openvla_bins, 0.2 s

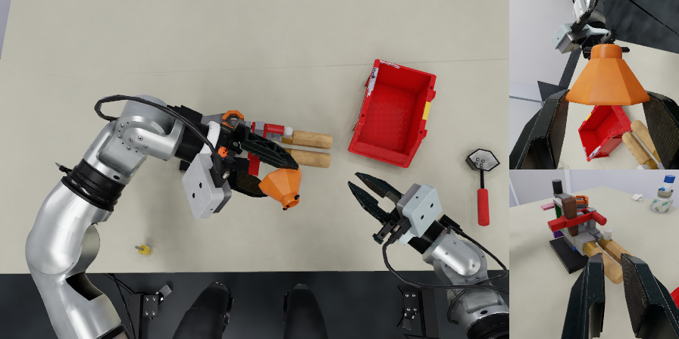R 151 19 655, -73 -61 29, 67 -71 19, 14. L 28 10 553, 88 38 28, -46 57 68, 54. Camera 823, 0 -26 -97

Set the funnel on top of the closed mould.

128 128 128 128 128 128 44 128 128 128 128 128 128 121
